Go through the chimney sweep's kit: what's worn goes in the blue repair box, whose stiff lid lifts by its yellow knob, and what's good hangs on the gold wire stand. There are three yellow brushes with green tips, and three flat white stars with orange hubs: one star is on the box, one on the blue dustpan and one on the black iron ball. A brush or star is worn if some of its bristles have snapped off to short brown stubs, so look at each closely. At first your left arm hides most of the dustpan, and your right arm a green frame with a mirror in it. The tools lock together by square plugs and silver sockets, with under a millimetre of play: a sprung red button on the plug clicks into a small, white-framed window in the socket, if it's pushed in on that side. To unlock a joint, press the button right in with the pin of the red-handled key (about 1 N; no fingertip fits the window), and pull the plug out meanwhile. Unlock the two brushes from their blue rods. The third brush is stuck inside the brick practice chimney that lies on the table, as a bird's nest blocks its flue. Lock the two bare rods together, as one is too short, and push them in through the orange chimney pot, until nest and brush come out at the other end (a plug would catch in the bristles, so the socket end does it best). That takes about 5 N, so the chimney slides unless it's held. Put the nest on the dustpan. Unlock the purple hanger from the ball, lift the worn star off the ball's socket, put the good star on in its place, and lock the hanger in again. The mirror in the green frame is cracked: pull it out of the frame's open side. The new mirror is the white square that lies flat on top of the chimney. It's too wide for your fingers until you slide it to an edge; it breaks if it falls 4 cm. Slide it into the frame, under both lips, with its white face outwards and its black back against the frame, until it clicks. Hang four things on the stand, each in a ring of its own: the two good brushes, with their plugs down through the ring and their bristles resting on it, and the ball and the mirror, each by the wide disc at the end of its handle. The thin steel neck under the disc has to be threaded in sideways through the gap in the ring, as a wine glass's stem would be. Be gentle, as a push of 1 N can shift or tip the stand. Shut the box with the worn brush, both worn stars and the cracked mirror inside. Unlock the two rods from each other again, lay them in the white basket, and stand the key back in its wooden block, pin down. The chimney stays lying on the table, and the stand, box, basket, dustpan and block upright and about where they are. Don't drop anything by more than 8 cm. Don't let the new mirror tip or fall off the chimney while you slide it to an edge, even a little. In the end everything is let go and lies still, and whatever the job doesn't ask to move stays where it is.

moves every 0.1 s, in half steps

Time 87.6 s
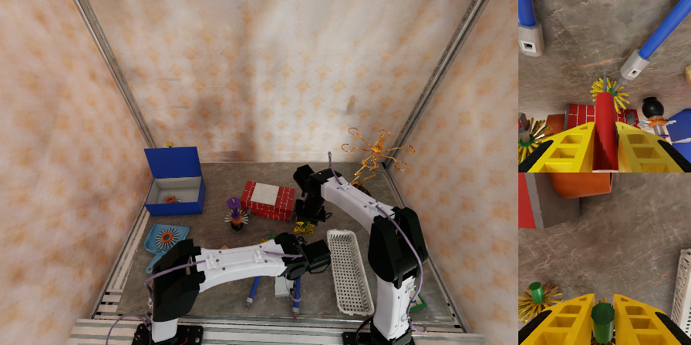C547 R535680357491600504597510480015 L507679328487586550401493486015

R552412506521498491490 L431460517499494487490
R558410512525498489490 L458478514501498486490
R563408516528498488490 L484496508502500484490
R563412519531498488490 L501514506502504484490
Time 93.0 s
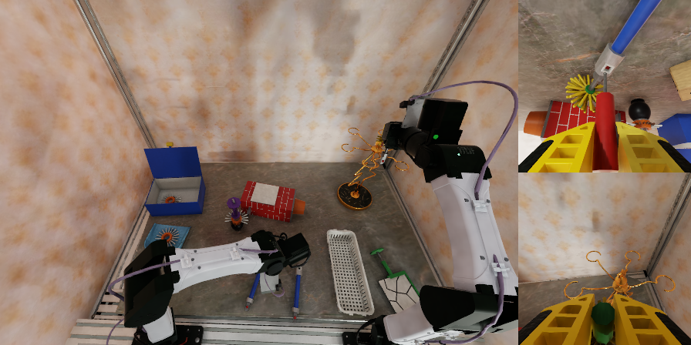C547 R589595384514536592599502484015 L499679329491587549401499485015

R517472589539548501490
R517470589543548502490
R517472589545548503490
R517478589544550505490
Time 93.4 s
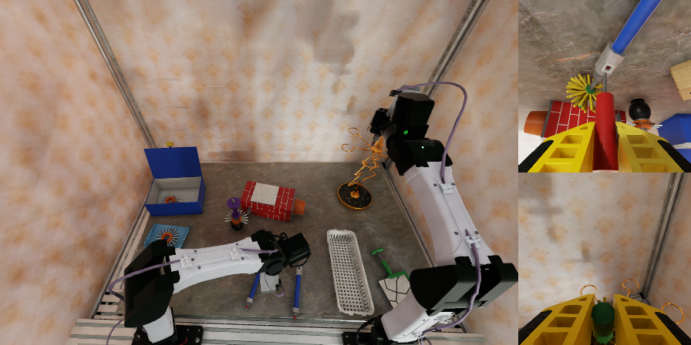C547 R589591398531518593594505467015 L499679330491587549401499485015

R514484589544550505490
R510476584544548505490
R509464576549548504490
R510470561542542503490
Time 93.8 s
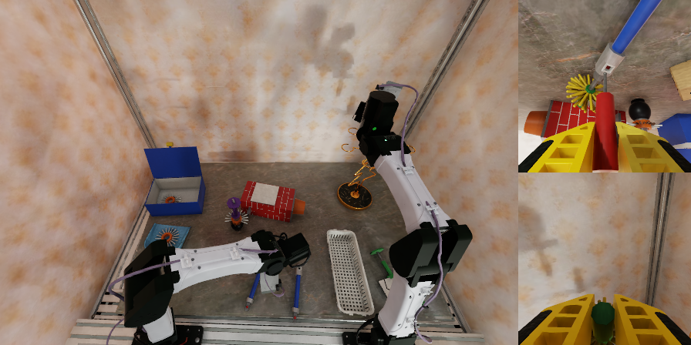C547 R589591414548501588587513452015 L499679330491587549401499485015

R509486549532536504490
R507512535516526502490
R504528525504518501490
R500538520497512500490
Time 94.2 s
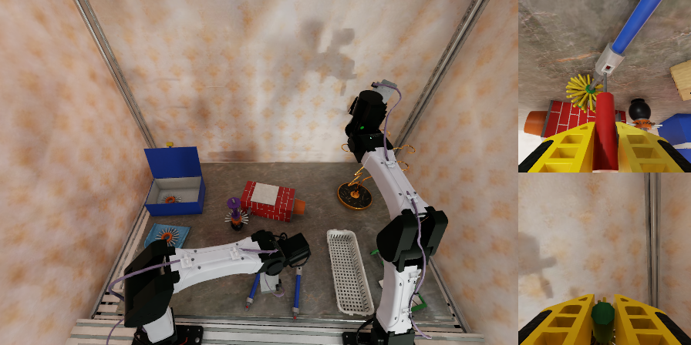C547 R590592420557494582581518445015 L499679330491587549401499485015

R497532515496508499490
R494532515494506498490
R493534517493506500490
R493538517493506500490
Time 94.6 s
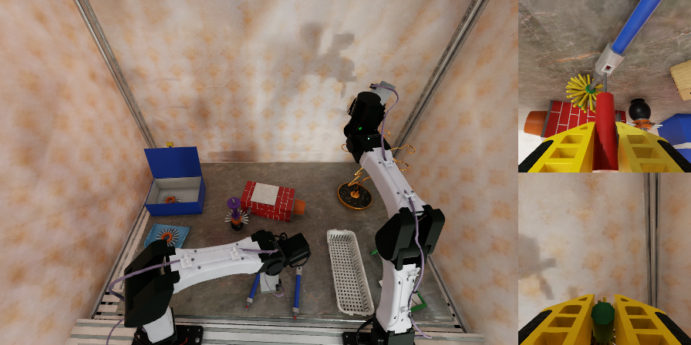C547 R590593421558494581581518444015 L499679330491587549401499485015

R491542519491504499490
R491542519491504499490
R491544519490504500490
R490546520490504500490
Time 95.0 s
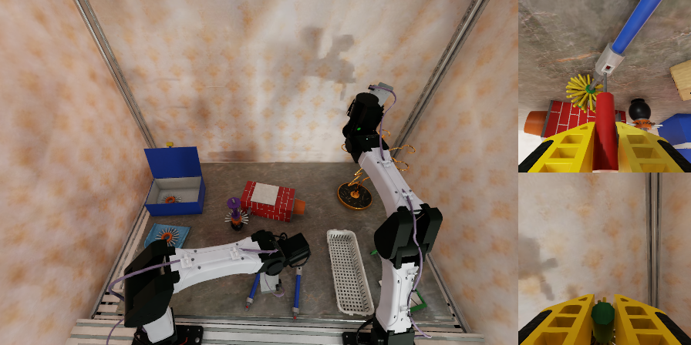C547 R590595422558494581581518444015 L499679330491587549401499485015

R490542517490504500490
R491534513491504499490
R491526509493504500490
R492524507493504500490
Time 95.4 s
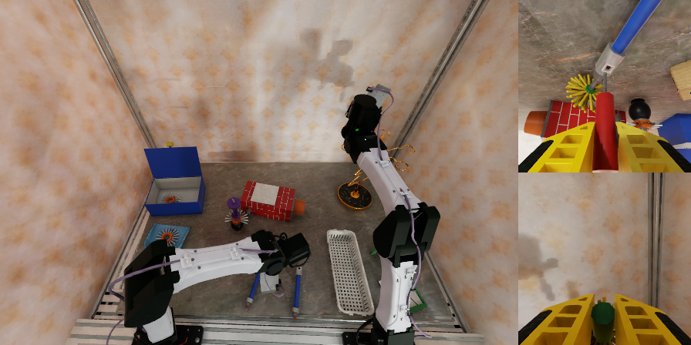C547 R590597423558495581581517443015 L499679330491587549401499485015

R492524507493504500490
R492524507493504500490
R492524507493504500490
R495522506493502500490
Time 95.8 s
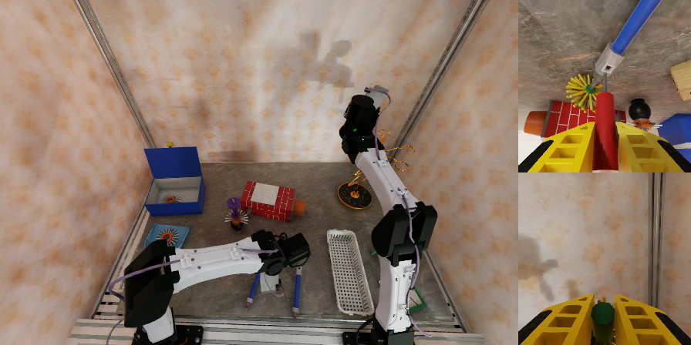C547 R589598424559496581580516443015 L499679330491587549401499485015

R499516502
R503510500
R501504498
R501504498
